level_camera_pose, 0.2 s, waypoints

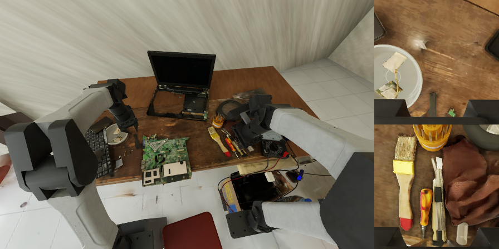R 245 532 247, -10 97 23, 90 -1 44, 33. L -256 533 327, -8 98 19, 87 -2 49, 26. Camera 587, 0 82 57, 100 1 0
R561633312490597523590499544033 L436633332492598519587498549026

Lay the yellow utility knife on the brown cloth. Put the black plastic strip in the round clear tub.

R562634311490597522590500544033 L436635330491598516587500550026
